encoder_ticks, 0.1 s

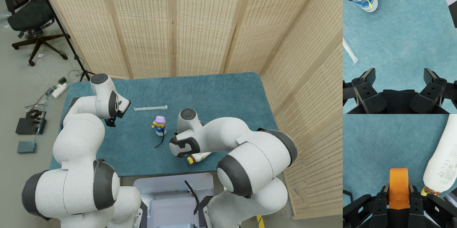R joints 32 -4 -5 -159 1 154 21, 336 -75 88, -2 0 -100, -64 -77 1, 29. L joints 7 -16 -3 -145 -1 129 74, 429 276 234, 0 0 -100, -91 42 0, 82. Camera -110 2 1204, 50 -1 -87, -2 -100 -1
2410,2002,1996,235,2061,3806,2286,29,2129,1864,2012,400,2032,3512,2893,82

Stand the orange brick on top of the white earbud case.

2408,1924,2021,299,2036,3672,2335,0,2129,1864,2012,400,2032,3512,2893,82
